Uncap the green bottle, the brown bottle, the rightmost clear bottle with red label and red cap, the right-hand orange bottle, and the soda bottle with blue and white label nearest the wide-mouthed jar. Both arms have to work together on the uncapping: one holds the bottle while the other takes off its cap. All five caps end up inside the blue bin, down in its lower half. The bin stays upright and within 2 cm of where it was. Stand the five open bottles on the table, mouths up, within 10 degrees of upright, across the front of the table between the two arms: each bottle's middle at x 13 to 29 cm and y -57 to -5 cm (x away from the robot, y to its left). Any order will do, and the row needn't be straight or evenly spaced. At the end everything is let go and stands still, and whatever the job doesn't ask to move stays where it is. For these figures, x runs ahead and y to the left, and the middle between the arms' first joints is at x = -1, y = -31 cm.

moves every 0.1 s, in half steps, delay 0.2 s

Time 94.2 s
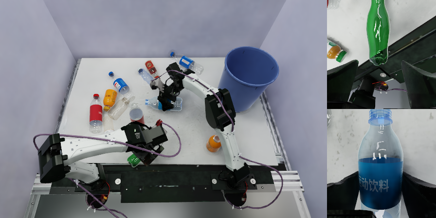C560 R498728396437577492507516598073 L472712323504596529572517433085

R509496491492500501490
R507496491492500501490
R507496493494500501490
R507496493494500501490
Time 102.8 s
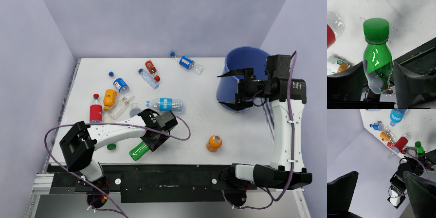C560 R550646362447567552508565424091 L484711337509596526563515424048

L640392601561536435490
L653382611569536431490
L652370616577538432490
L648362616582540436490
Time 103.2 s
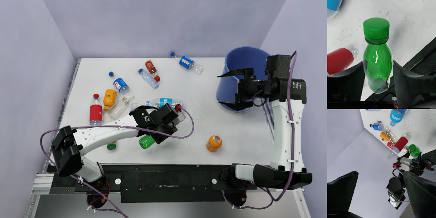C560 R550646362447567552508565424091 L498702347536584541553518417048

L639360609587540445490
L632366602592540452490
L625374595596536462490
L616378590596532468490
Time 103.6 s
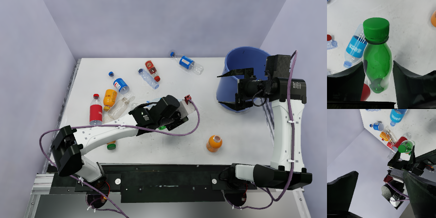C560 R550646362447567552508565424091 L516687362561555556544536417048

L598380577591524471490
L582376565587520471490
L561384548573514471490
L546392536561510473490
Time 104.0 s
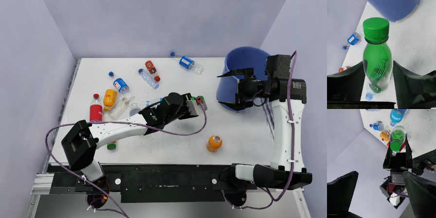C560 R550646362447567552508565424091 L530680373573530562535561429048

L529412522543506478490
L520426511529504480490
L513438504519502481490
L510446503514502482490
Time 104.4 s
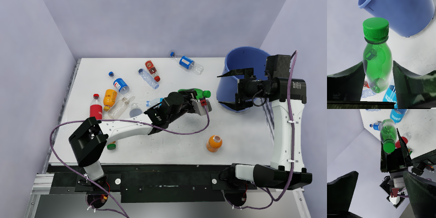C560 R550646362447567552508565424091 L535674377576514563535573441048

L510452503512502484490
L510454501510502484490
L510456501510502484490
L510456501510502484490
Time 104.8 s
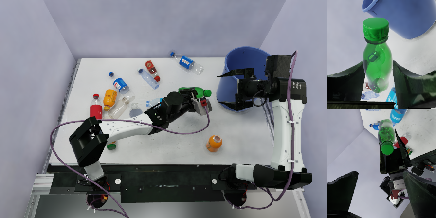C560 R550646362447567552508565424091 L535673378577513563535574442048

L508456501510502484490
L510456501510502484490
L510456501510502484490
L510456501510502482490
L510456501510502482490
L510456501510502482490
L508458501508502485490
L508460501508502485490
L508462501508502487490
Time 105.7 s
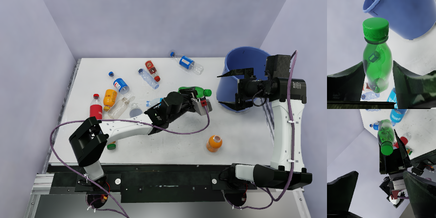C560 R550646362447567552508565424091 L535672378577511563536574443048

L508464501508502487490
L508464501506502487490
L508466501506502487490
L508466501506502487490
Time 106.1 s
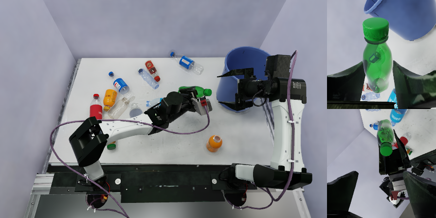C560 R550646362447567552508565424091 L535671378577511563536574443048

L508466501506502487490
L508466501506502487490
L508466501506502487490
L508466501506502487490
L506468501506502489490
L504474499505502491490
L502482500503500493490
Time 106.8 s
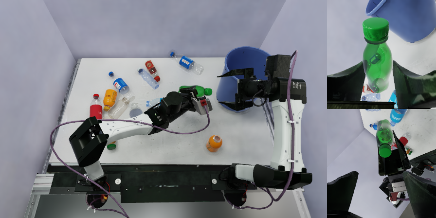C560 R550646362447567552508565424091 L536669378577507563538574444048

L502488500
L500490500
L500492500
L500494500
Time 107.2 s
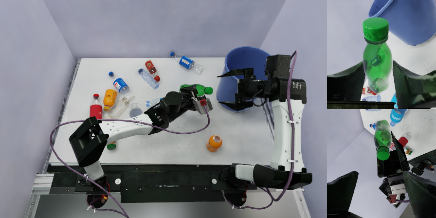C560 R550646362447567552508565424091 L536668378578505563539574445048

L500494500
R485516506498498500471 L500494500
R473528512498498500471 L500494500
R464534515498498500479 L500494500
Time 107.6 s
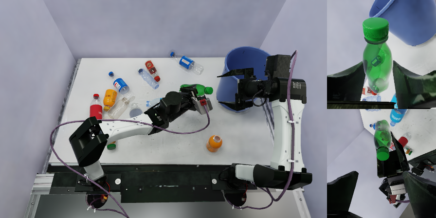C560 R550647362447567552507565424084 L536668378578505563540574445048

R474520514 L500494500
R482510519506504499500 L500494500
R489506520508504499500 L500494500
R486508518506504499500 L500494500
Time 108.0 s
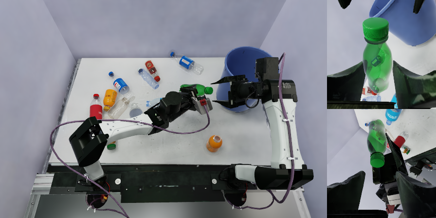C560 R546652364446569548509562422062 L536668378578505563540574445048

R486508518 L500496500
R486508518 L500496500
R488508516 L500496500
R488508516 L502496500
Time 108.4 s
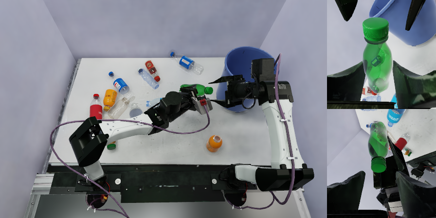C560 R544654365446568549508563422062 L536668378578505563540574445048

R490506516 L502496500
R492502511 L502496500
R495500509 L502496500
R497498507 L502496500
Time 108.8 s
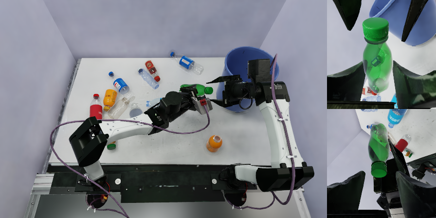C560 R542656367446568550508563423062 L536668378578505563540574445048

R497498505
R497498505
R497498505
R496500503
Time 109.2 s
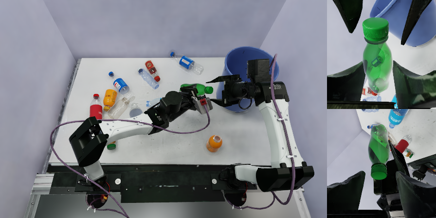C560 R542656367447568551507563423062 L536667378578504563540574445048

hold
hold
hold
hold
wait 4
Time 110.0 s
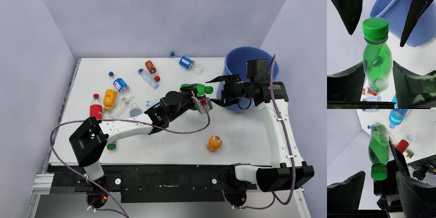C560 R542656368447568551508564423062 L536667378578504563540573445048

hold
hold
R500496500500498500460
R500496500500498500460
R500496500500498500460
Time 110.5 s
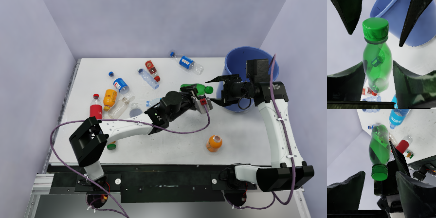C560 R542656368447568551508564423052 L536667378578504563540573445048

R500496498498498500471
R500496498498498500472
R500496498498498500472
R500496498516476484490
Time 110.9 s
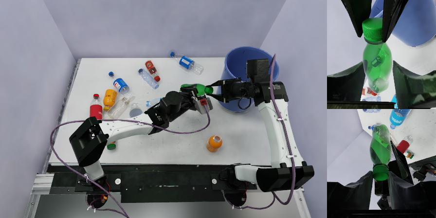C560 R542656368447567552508564424029 L536667378578504562540573445048

R500496498534454467490
R499496496559426445490
R501496496575406431490
R503498493588394421490
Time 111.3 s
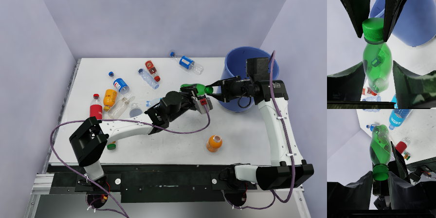C560 R542656368447568551523569432029 L536667378577504563541573446048

R503498493591388416490
R505498493593386414490
R505498491593386414490
R507494491589388416490
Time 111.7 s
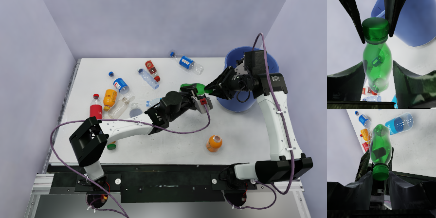C560 R542656368447567552571568485029 L536667378577504563541573446048

R508492489585392419490
R510488488576400426490
R512488486569408433490
R518480481555426448490
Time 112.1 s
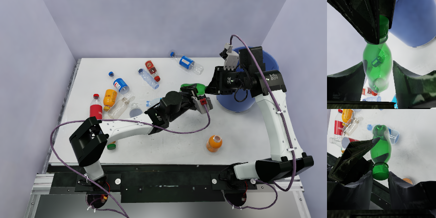C560 R543655367447567552583530546029 L536667378578504563541573445048

R525470476544444457490
R532458467531464473490
R537450462520478483490
R530458469513488492490
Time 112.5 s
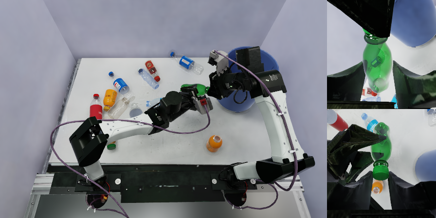C560 R545654366446568549568501574029 L537667378578504562540573445048

R519470479508494497490
R506486485502494500490
R501488490
R499486494
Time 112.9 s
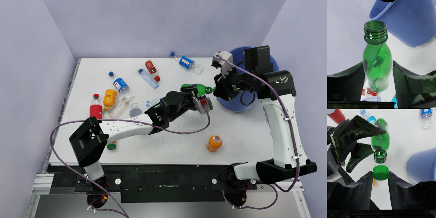C560 R548650363447568550565494576029 L537667378578504562540573445048

R499484496505496503490
R498484498505498503490
R498484498505498503490
R498484498505498503490
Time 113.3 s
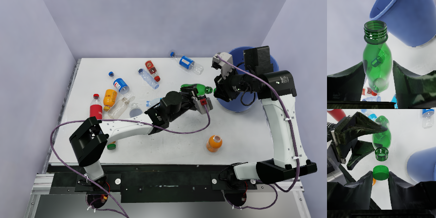C560 R548650362447569549564494577029 L536667378578504563540573445048

R498486498505498503490
R498486498505498503490
R498484498505498505490
R498484498505498505490
R498484498505498503490
R498484498505498503490
R498486498505498503490
R500486500505498503490
R498486498505498503490
R498484498505498505490
R498486498505498505490
R498484498505498503490
R498484498505498503490
R498484498505498505490
R498484498505498505490
R498484498505498503490
R513476508497514508490 L500510498496502501490
R529468516492530513490 L499518496494502501490
R559464544479564519490 L503532490485504496490
R580472567465592523490 L506544485479506493490
R600498589455614525490 L509554478472508486490
R611522599449624524490 L512560474467512481490
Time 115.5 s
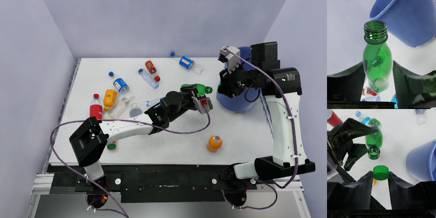C560 R555645367454568557579502561029 L537667378578504563541571443048

R616542605455626525490 L516560473465514471490
R619544608463624524490 L518554473466514462490
R618554604473620524490 L517552475465516454490
R618556602481616523490 L513550476464516449490
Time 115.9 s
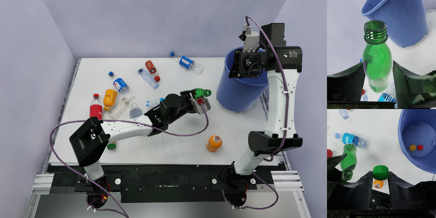C560 R570649385481578559598519506029 L538674375580505559546558433048

R606580594481604519490 L511542476464520447490
R599592595482594517490 L513534476464520447490
R582610593485576506490 L518528471465522451490
R572622591488562498490 L522528469465524456490
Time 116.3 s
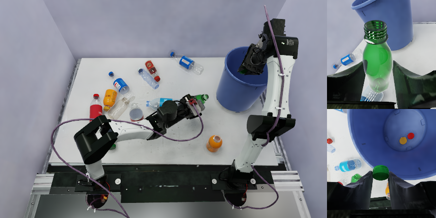C560 R585662398501586551586525456029 L539683372584498555552536422048

R548636566486544488490 L523540462465524465490
R532652542482532484490 L523552460464524473490
R514656516478524489490 L517566465467520482490
R496648503479522495490 L516578467470518488490
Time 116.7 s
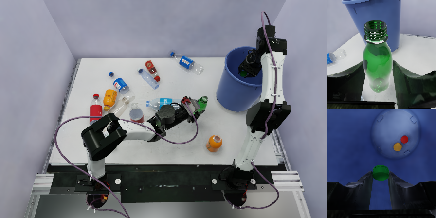C560 R592683407512592538573517434029 L542687369587491549549514414048

R494636503482524503490 L508584473479514493490
R498630502483528507490 L505588477485512494490
R503618506485530506490 L501580480491510495490
R503612504482528505490 L499566482495508495490
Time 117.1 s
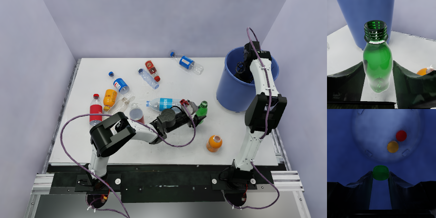C560 R590704405514596525567509427029 L544698367589494545546503411048

R500596500484524502490 L498548484497506494490
R500580500486520500490 L498534486499504494490
R499564496488514498490 L496526486499504496490
R499552494490512497490 L496526484
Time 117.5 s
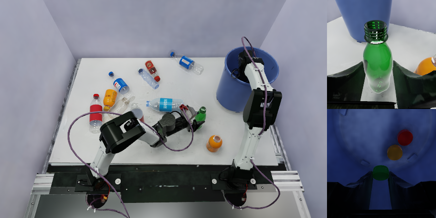C560 R589719406513598516559506420029 L545707366589495545545501411048

R501538492490508497490 L496522484
R503530490492506497490 L496518484
R505522489491504495490 L496518484
R505518489493504495490 L496518484
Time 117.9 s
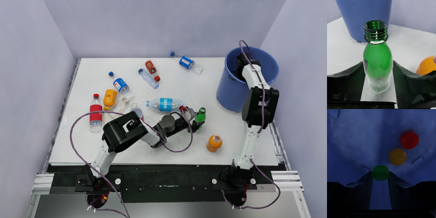C560 R589723407512598514557505418029 L545708367589493545545501411048

R504518487493504495490 L496520484
R506518487493504495490 L496520484
R506518487491504495490 L496518486
R506516487491504495490 L496514488
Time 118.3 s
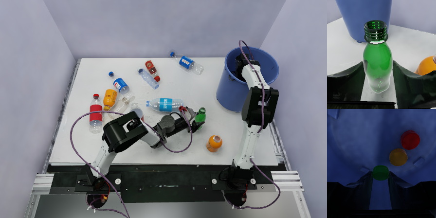C560 R588723407512598514556505417029 L544709366589493545545501411048

R506516487491504495490 L497512490
R506516487491504495490 L496512488
R506516487491502495490 L498512488
R506516487491502495490 L498512488
R506514487493502497490 L498512488
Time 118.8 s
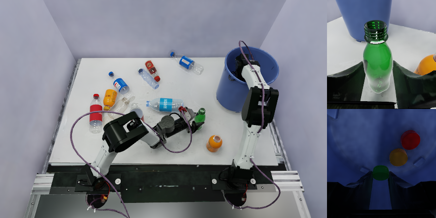C560 R588723407513598514556505417029 L544709366589493545545500411048

R505512489493502497490 L498512488
R505510489493502497490 L498512488
R505510489493502497490 L498512488
R505510489493502497490 L499512490
R505510489493502497490 L499512490
R505510489493502497490 L499508494
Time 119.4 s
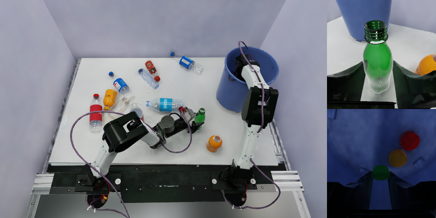C560 R589724407513598514556504417029 L544709366589493544545500410048

R505508489493502497490 L499506494
R503506490 L499504496
R501502492 L499506496
R499500496 L499504496
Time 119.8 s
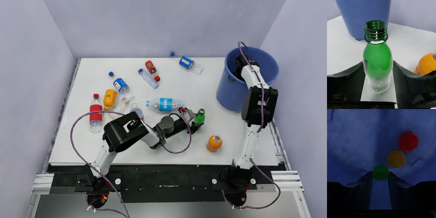C560 R589725406514598511555502417029 L544710366590493544544500410048

L501504496
L501504494
R499500496500500500521 L500502498500502500528
R499500496500500500521 L500500500500500500528
R499500496500500500520 L498500502500500500526
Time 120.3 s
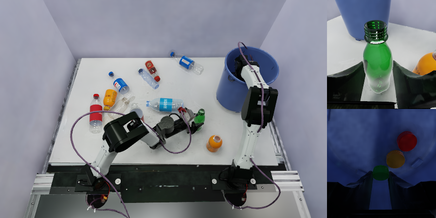C560 R589725406515598511555501416029 L544710366590493544544500410048

hold
R502478500504496499500 L491498493
R507454503510494501500 L482496488
R509408509520486497500 L460490477
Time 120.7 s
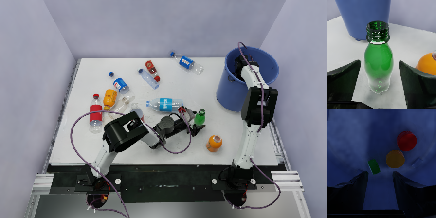C560 R589726405515598510555501416049 L544710365590493544544500410074

R514364512530480496500 L445474471
R517320522539476490500 L428444466503500493500
R519292532547474487500 L418416465506498489500
R522284543551478489500 L406384481504492485500
